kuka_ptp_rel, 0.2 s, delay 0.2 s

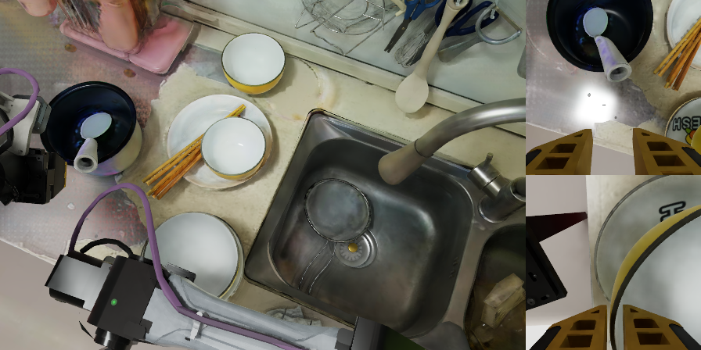R joints 75 118 105 -74 4 3, 120 160 117, 9 4 -100, 95 -31 7, 6. L joints 27 78 80 -71 12 27, 277 335 225, 41 -2 -91, -4 -100 1, 25. Camera 69 22 809, 35 1 -94, 6 -100 1

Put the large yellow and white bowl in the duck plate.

R: PTP_REL {A1 -0.05, A2 -0.16, A3 -0.21, A4 0.02, A5 -0.09, A6 -0.31}
R: GRIP(0.3)
L: GRIP(25.6)
